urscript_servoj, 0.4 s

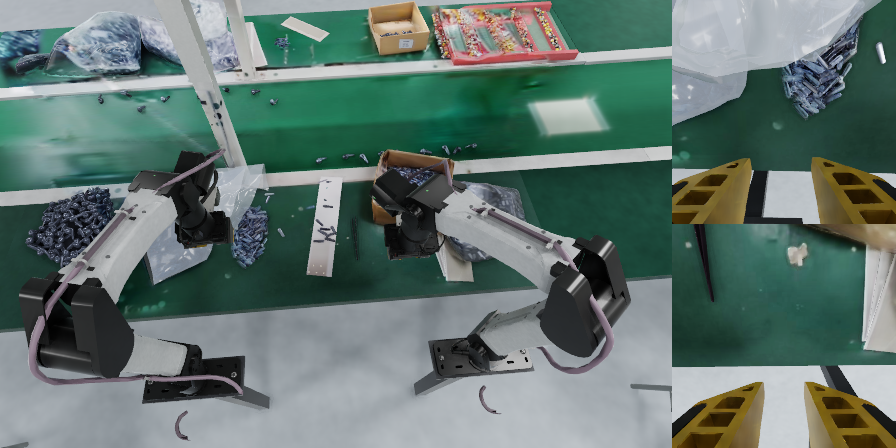R joints 37 82 63 -67 4 37, 207 -162 132, 10 1 -99, 0 -100 -1, 25. L joints -13 84 67 -66 -2 -16, 269 254 138, 12 1 -99, 6 -100 0, 39. Camera -122 -8 871, 49 -1 -87, -7 -100 -3
servoj([0.6493, 1.4320, 1.1000, -1.1607, 0.0646, 0.6537]) # right
rq_move(187) # right
servoj([-0.2335, 1.4726, 1.1654, -1.1491, -0.0300, -0.2818]) # left
rq_move(150) # left

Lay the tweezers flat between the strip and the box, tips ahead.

servoj([0.6535, 1.4137, 1.0996, -1.1732, 0.0910, 0.6556]) # right
rq_move(186) # right
rq_move(149) # left
